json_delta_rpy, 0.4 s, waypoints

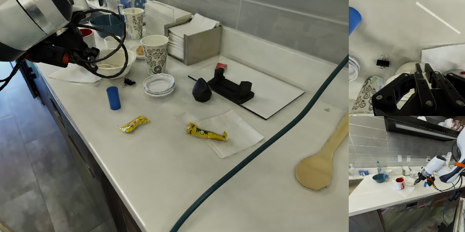R 489 120 64, 45 7 -89, -13 99 1, 11. Camera 69 -422 387, 67 40 -63, 51 -86 -1

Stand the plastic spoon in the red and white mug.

{"arm": {"position": {"x": 2.0, "y": 20.5, "z": 128.4}, "rotation": {"roll": -1.2, "pitch": 7.8, "yaw": -0.2}, "grip": 0.00}}
